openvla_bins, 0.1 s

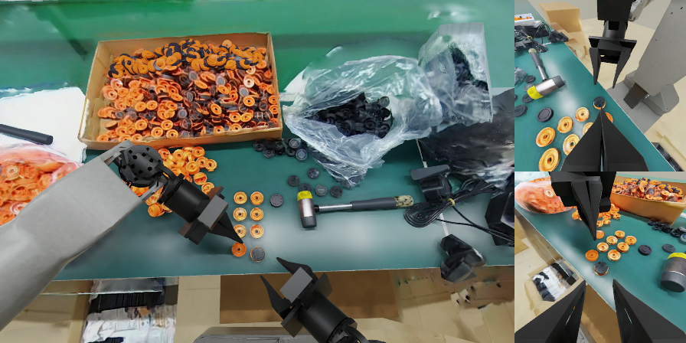R 31 187 480, -62 -37 70, 71 -64 29, 41. L -37 125 477, 73 64 26, -55 76 -35, 0. Camera 547, 0 -40 -92

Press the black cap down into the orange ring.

130 129 127 128 128 128 118 127 128 128 128 128 128 0
